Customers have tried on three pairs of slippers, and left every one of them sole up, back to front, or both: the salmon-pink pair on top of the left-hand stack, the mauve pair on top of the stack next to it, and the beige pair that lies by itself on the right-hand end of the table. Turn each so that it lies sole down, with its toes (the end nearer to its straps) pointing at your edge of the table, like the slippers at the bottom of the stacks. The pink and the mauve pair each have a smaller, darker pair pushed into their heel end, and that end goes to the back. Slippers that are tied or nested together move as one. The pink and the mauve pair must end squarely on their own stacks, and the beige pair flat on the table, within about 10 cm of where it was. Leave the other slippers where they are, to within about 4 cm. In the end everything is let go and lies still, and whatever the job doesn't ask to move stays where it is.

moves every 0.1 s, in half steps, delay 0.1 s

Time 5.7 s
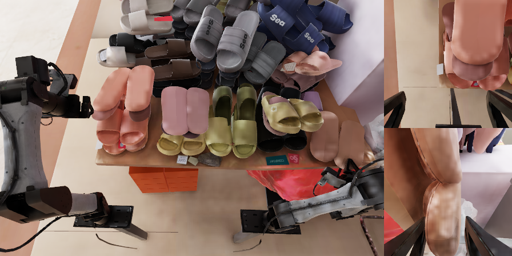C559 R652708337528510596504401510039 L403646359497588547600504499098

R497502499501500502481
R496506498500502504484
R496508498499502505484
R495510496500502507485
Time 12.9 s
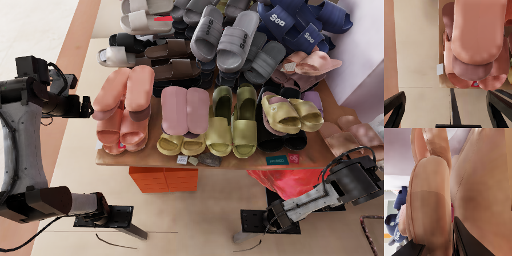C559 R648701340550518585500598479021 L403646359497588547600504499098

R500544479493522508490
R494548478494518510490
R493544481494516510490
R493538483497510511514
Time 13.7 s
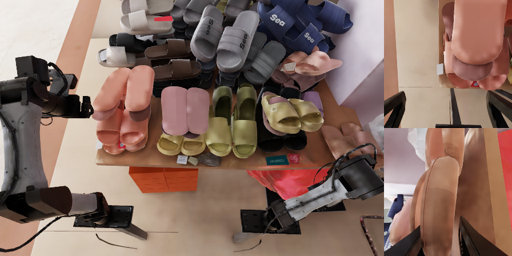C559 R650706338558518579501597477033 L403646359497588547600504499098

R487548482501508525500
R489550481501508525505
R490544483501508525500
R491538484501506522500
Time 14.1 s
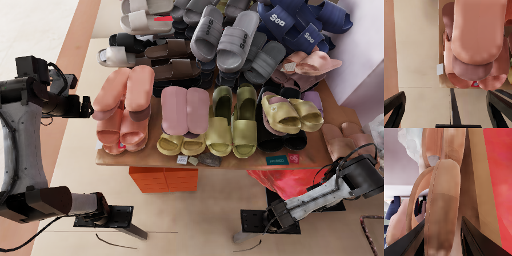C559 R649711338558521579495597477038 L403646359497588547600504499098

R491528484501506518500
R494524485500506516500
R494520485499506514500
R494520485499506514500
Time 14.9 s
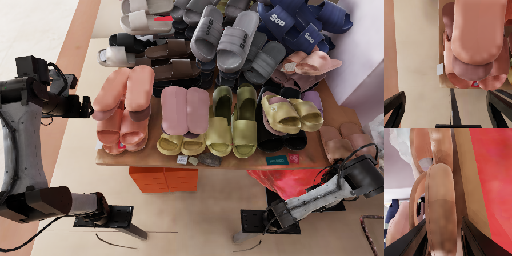C559 R648713337557524578489597479039 L403646359497588547600504499098

R494506494
R494506494
R495506496
R495506496
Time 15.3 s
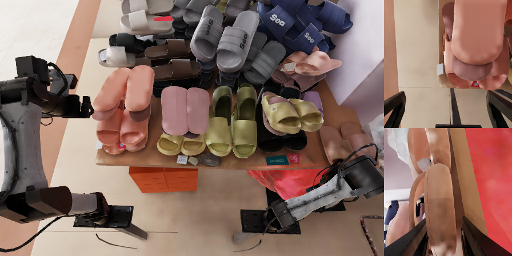C559 R648714336558525578487597479039 L403646359497588547600504499098

R496506498
R499504498
R501504497
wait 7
R495502491500498500500
R489500485500496500500
R476496470500490500511
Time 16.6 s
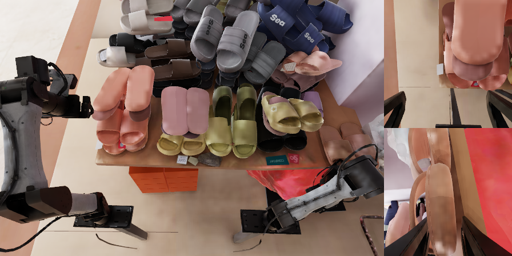C559 R648714335558526577487597478039 L403646359497588547600504499098

R464490463500482500511
R458460460506468490518
R446444455508456486513
R466388485511452459524
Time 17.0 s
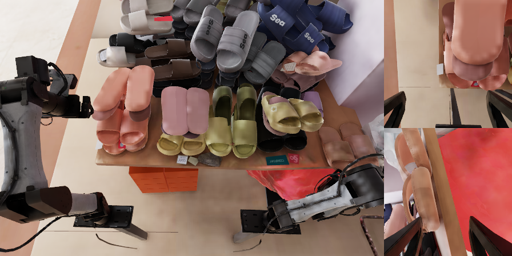C559 R642718324554535576476594474059 L403646359497588547600504499098

R492330523514452429518
R500302544515454415508
R496308541512458421500
R483312542510460425500 L533484493519490496482
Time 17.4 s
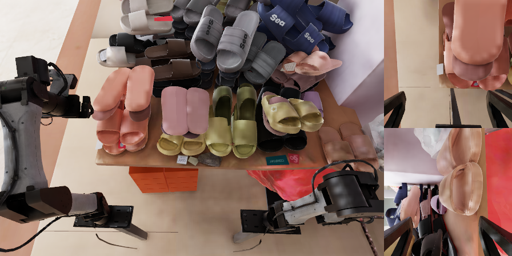C559 R641701323549520585502597476079 L403646359497588547600504499098

R471310545508460426500 L565468485538482494482
R449314548507458429500 L590462468553474483491
R433320553506456431500 L589464455557468474500
R414330555506454439500 L580490451549466460500
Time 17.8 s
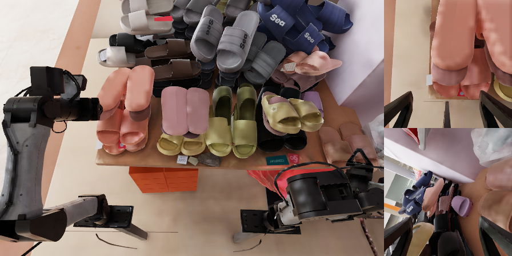C559 R640674327541501591539590482079 L414643358499579561600502499081

R403336556506452443500 L576510456544466452500
R386346559506448450500 L569528460535468445500
R377354560507446457500 L563532461532468440500
R365368562507442468500 L555538463527470436500
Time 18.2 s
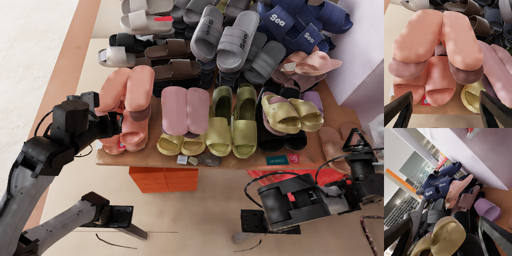C559 R628650335521489597566575495079 L433643350511558580598480501081

R361378563506438478500 L553540467523470431500
R354392567503430494500 L552542470517470430500
R348402570502426503500 L555542471514472429500
R346424578492422518500 L556532472512468428500
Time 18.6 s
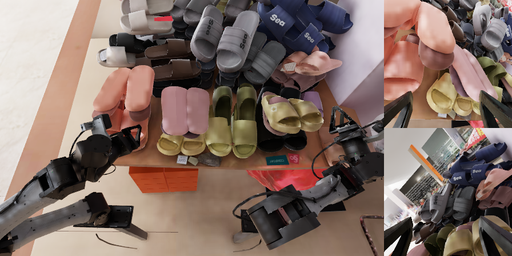C559 R606632348485485598570568521079 L450651341528538588582443498081

R348442581485420530500 L554528473510464429500
R352462584476420535500 L559522482508458430500
R353474581469422539500 L560526488506454434500
R351486575461426537500 L558530501505452437500
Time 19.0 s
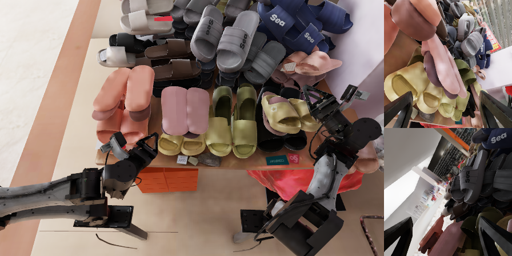C559 R582628365448488585543583537079 L466655336532523592555417502081

R348490570457428534500 L557534511504450435500
R346492562459428529500 L543540519505454444500
R345494556457428525500 L534538522506460450500
R360496542456434521500 L520522518505470460500
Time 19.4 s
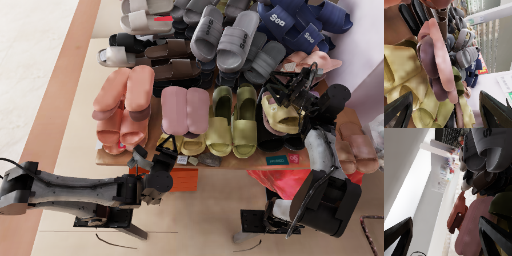C559 R559633379423495563512597522079 L480663337517515597527404510081

R375492531461440516500 L512516516503476470500
R403484517474450511500 L505496509503482477500
R422480509482458508500 L502484508503486482500
R450474497491470505500 L499476505504490486500
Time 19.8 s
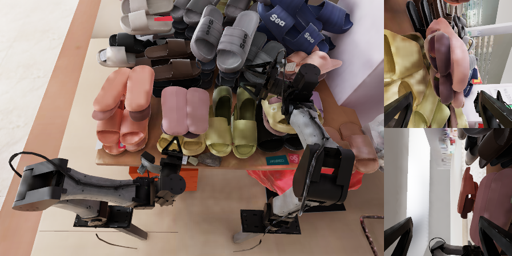C559 R542637387410499544500600502079 L483669339511512599516402511081

R466472490498478504500 L499480505504492491500
R478468485504484502500 L500480504502494492500
R479468487507486500500 L500484504501494495500
R480470489507486500500 L500486504502496496500
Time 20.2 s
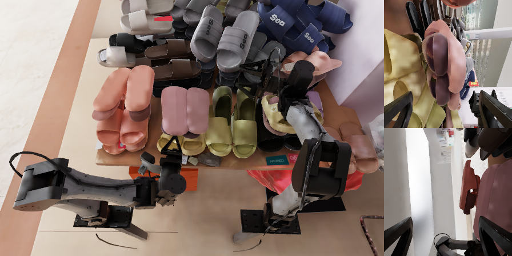C559 R538638388407500537497600494079 L483668339509511599511401510081

R480470489509486499500 L498492504
R482476489507488500500 L498498504
R490486494504492500500
R496496498
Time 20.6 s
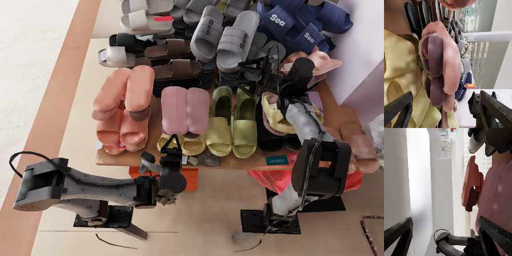C559 R536634387406498533497600498079 L483666339508510599508401510081

hold
hold
hold
hold
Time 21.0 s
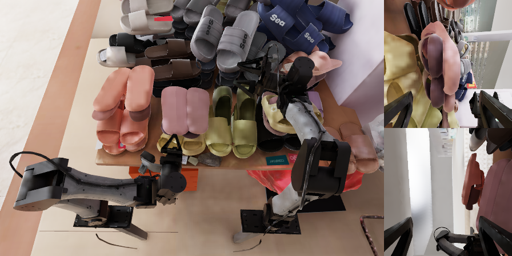C559 R535634386405498531498600498079 L483666339507510599509401509081

hold
L490504519498494501491
L480508542498488501491
L477508555498486501500
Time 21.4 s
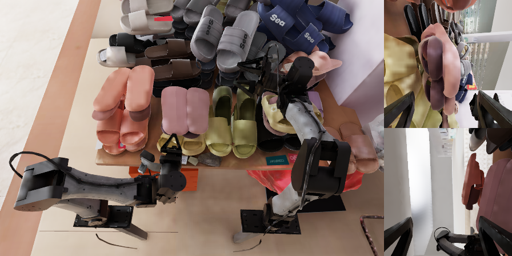C559 R535634387405498531498600498079 L482666340506510599509401509076

L479508556497488499500
L487510549497492502500
L494508545498494501500
L502506536
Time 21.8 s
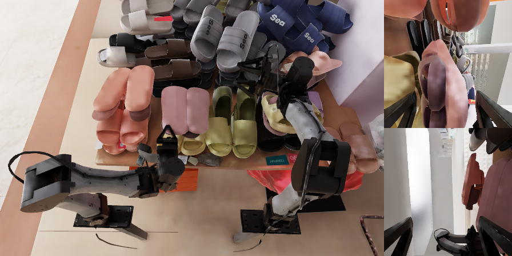C559 R535634387405498531497600498079 L476667351494510599507401511072

L506506531
L511504519498504504500
L513504514498506504500
L512502509497506502500
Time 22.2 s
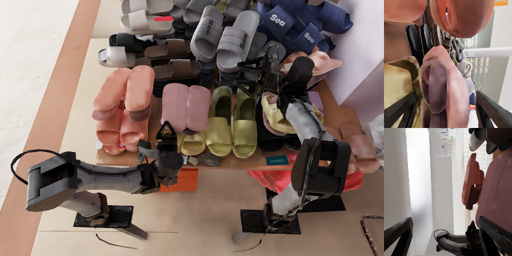C559 R535634387405498531497600498079 L475668354490510599507401510072

L513502506496506500500
L513502506497506499500
L511502507498506497500
L510502506498506497500
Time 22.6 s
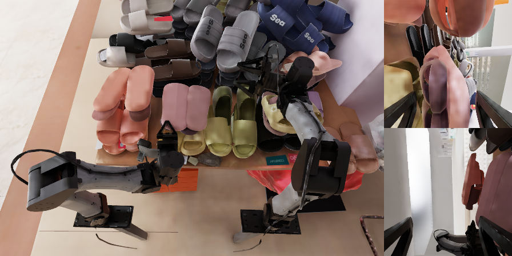C559 R535634387405498531497600498079 L475668355490510599509401511072

L511502503498506497500
L510502501
L509500499
L506500499
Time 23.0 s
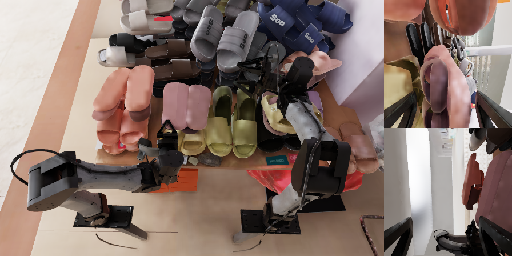C559 R535634387405498531498600498079 L476668355492511599509401512072

L504500500
hold
hold
hold
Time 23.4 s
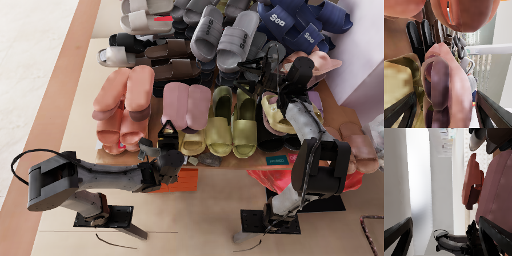C559 R535634387405498531498600498079 L477668356493512599509401512072

L499496498
L499496498
L497496499
L497496499
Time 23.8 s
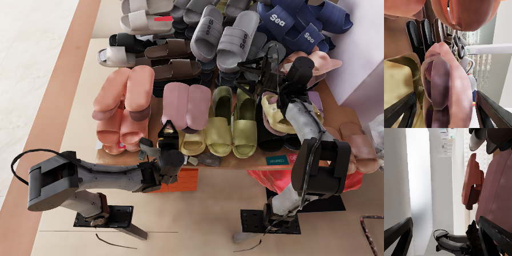C559 R535634387405498531498600498079 L477668356494512599508401512072

L497496499
L497498499
L497498499
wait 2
L499504494502500499524
L499512491502502496524
L498524492503502501513
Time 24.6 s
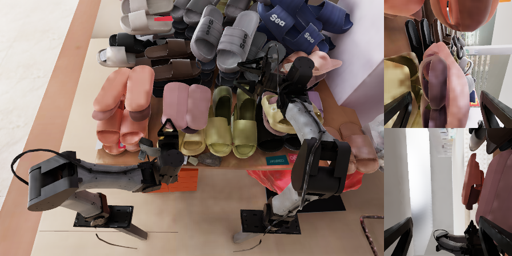C559 R535634387405498531498600498079 L477667356494511599505401511089

L494538494500502507500
L492540502498500513500
L491538508496502514500
L494538513495504515500
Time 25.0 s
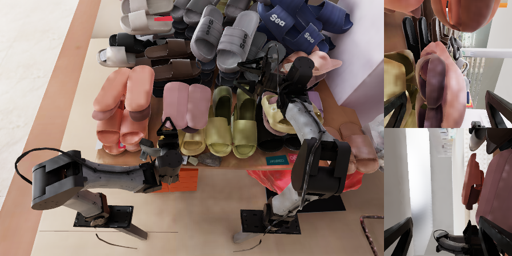C559 R535634387405498531498600498079 L477667356493508599500400508096

L491536521495504515500
L491534521495504515500
L492536514495504515500
L492532507495502515500
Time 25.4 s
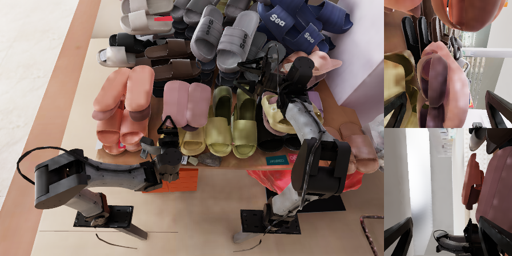C559 R535634387405498531498600498079 L477667358494508599500400508096

L491532505496502514500
L491530505495502512500
L491532505495502512500
L492530502495502512500
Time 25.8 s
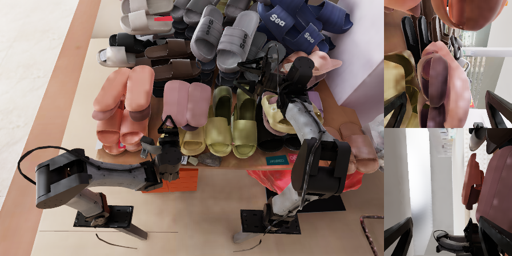C559 R535634387405498531498600498079 L478668358494508599501400508096

L491530501495502512500
L491528501495502512500
L491528501495502512500
L489524502496500509500
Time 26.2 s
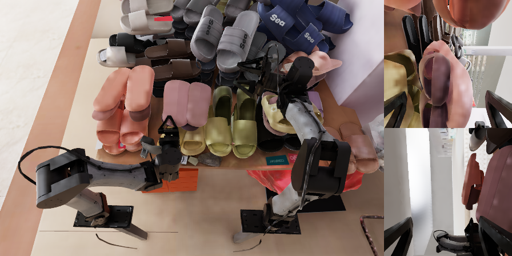C559 R535634387405498531498600498079 L478669358495509599502400509096

L489520502498498508500
L493512500499498505500
L500498496
L500492496
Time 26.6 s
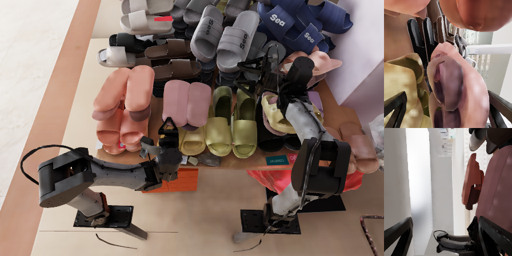C559 R535634387405498531498600498079 L477673359495511599507401511096

L500492496
L499494482499502503500
L497494471496502505500
L494500474
L495500480503498489500
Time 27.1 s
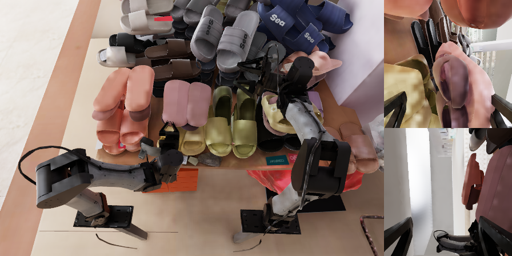C559 R535634387405498531498600498079 L476674358495513599514402514096

L494510490503496489500
L494512494504496491500
L498510497502498492500
L497510499
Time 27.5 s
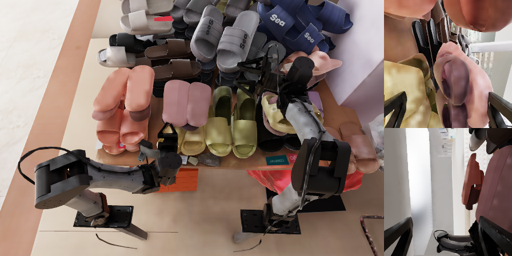C559 R535634387405498531498600498079 L476675356495513599511401513096

L500510507
L500510516
L502510524
L500510532
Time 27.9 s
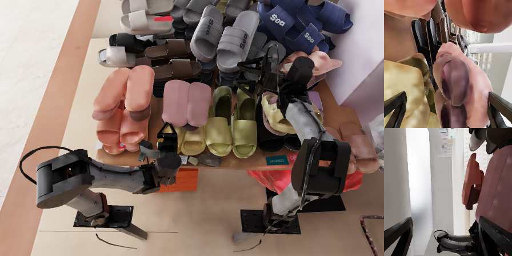C559 R535634387405498531498600498079 L476675357495511599508401512096

L502512527
L502512520497500506500
L502512515497500506500
L502510515
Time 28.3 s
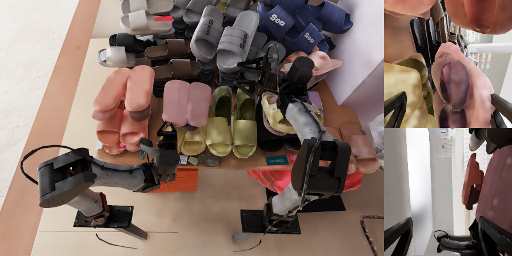C559 R535634387405498531498600498079 L476675359496511599507401512096

L502510515
L501510513
L501510513
L501510513
L503506498502496499500
L503504482503494494500
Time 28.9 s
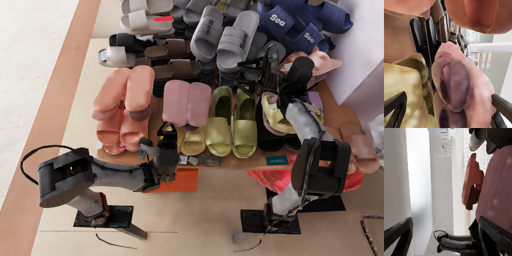C559 R535634387405498531498600498079 L476675359496511599507401512096

L508496477503496494500
L507488475
L508486482
L507478489501498495500
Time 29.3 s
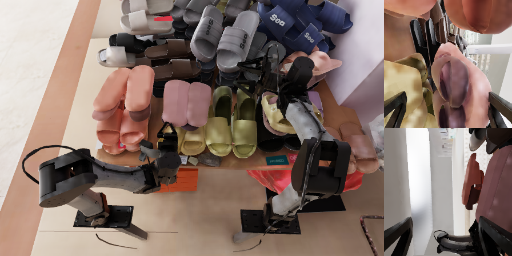C559 R535634387405498531498600498079 L476675357495511599507401511096

L507478496502498492500
L507476500503498489500
L506478510503498489500
L508478521503498489500
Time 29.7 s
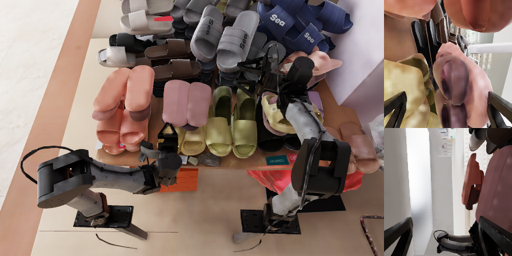C559 R535634387405498531498600498079 L476675356495511599509401512096

L512478528503498489500
L511478535503498489500
L513480527502500492500
L513484518503502494500
L514484513503502494500
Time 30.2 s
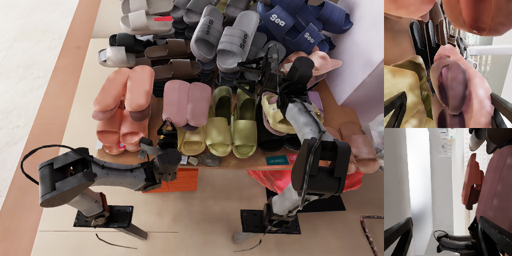C559 R535634387405498531498600498079 L475674359493511599507401512096

L513486511
L509486508
L509486508501500495500
L509486508501500495500
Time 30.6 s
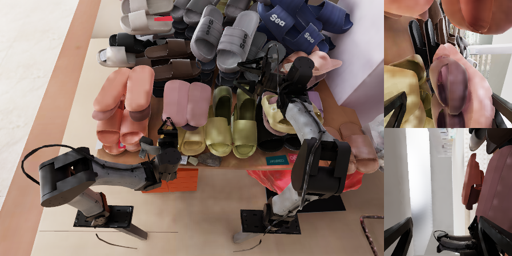C559 R535634387405498531498600498079 L476674360494511599508401511096

L508486507503500494500
L507488505501500495500
L506490503
L505490501
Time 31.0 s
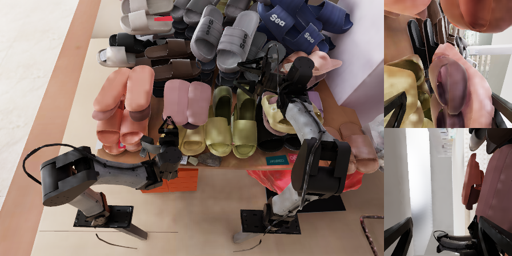C559 R535634387405498531498600498079 L476673361494511599507401511096

L503494501
hold
hold
hold
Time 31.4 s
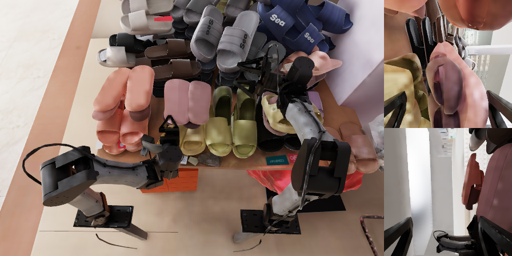C559 R535634387405498531498600498079 L477672361494510599506401511096

hold
L500492493502502496494
L505486488505504497494
L514476487505504497482
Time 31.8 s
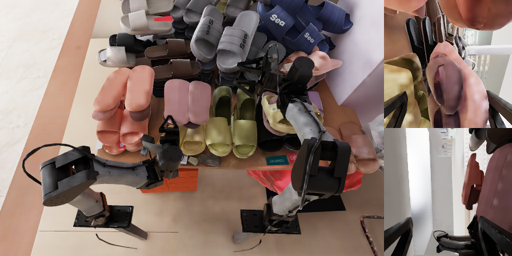C559 R535634387405498531498600498079 L477672361494510599505401510092

L519470489503504501485
L522468494501502502483
L521464497502502499490
L515470498502502496491
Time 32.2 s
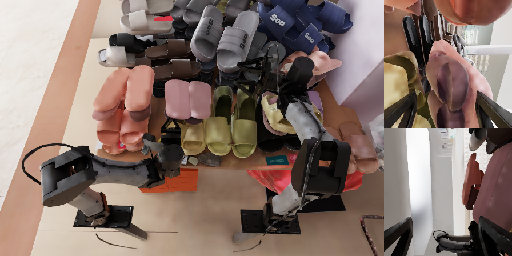C559 R535634387405498531498600498079 L479670362494510599506401510072

L510478501502502496495
L506486499
L507488496
L506492494
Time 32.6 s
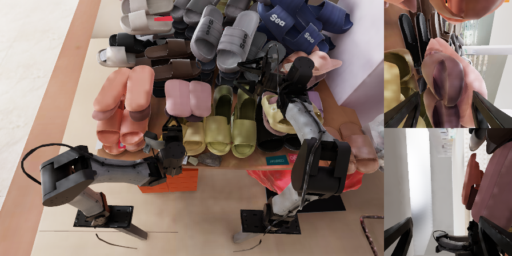C559 R535634387405498531498600498079 L480667362494509599504401510063

L506492494
L506492494
L502492496
L501494497
L501494497
L501496497
L501496497
hold
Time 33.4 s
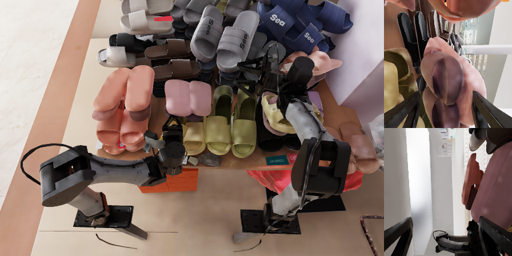C559 R535634387405498531498600498079 L481667362495509599504401509063

hold
hold
hold
R481526516499520491460 L501502497500500500509
R464552533498538480460 L498506497500500500509
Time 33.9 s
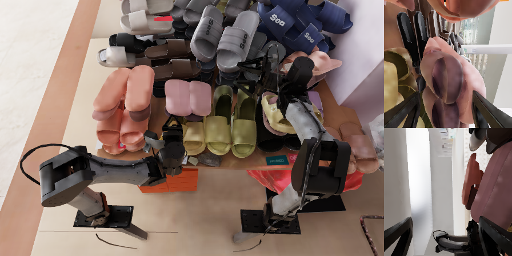C559 R535634387405498531498600498079 L481666362495509599504401509063

R445560541509544460460 L498510497500500500517
R442556543519546445460 L496516498501500502513
R442546543522538434472 L495522496499500503516
R443532545522532427500 L493532495498498508510
